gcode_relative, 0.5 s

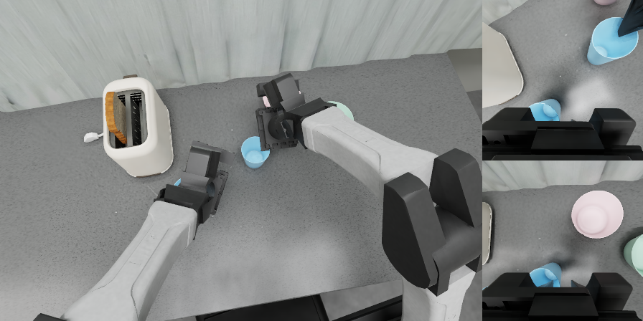R 478 -160 76, 39 9 -92, -9 -99 -13, 37. L 393 48 69, 37 -11 -92, -54 -83 -12, 37. Camera 249 -12 732, 31 -9 -95, -28 -96 0

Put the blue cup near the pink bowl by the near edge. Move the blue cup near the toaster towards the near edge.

T1 G91 G1 X-0.1 Y-0.4 Z0.3 A0.0 B0.0 C0.0 S37.2
T2 G91 G1 X-0.4 Y0.1 Z-0.6 A-0.3 B0.0 C0.1 S37.4
